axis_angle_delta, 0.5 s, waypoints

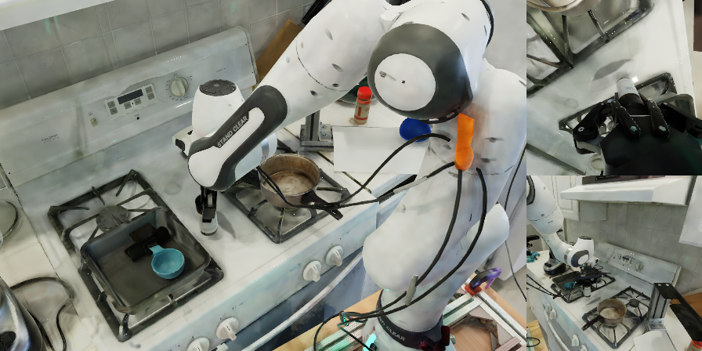R 432 224 80, 8 12 -99, -92 40 -2, 45. Camera -271 481 884, 63 -37 -68, -51 -86 0

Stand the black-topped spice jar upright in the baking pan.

position: -0.6 0.8 7.8; rotation: 0.18 0.91 0.37 1.6; gripper: 0.5
